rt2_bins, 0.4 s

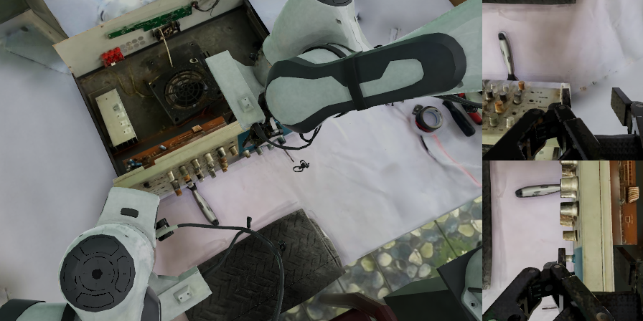R 469 -37 140, -5 40 -91, 100 3 -4, 54. L 339 221 196, 24 3 -97, -13 99 0, 46. Camera 168 108 974, 28 -14 -95, -43 -90 0

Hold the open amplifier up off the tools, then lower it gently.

0 128 128 128 127 127 128 251 128 128 128 128 128 128 124
